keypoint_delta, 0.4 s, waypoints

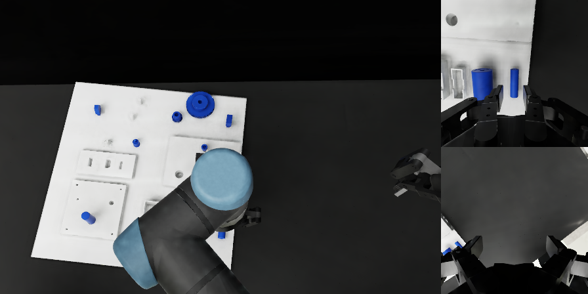R 271 539 117, 2 100 1, 77 -1 -64, 85. L 2 786 151, 0 100 0, 100 0 -5, 29. Camera 848, 0 93 36, 100 0 0

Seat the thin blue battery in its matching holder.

R500500500 L501527502505500500496500501
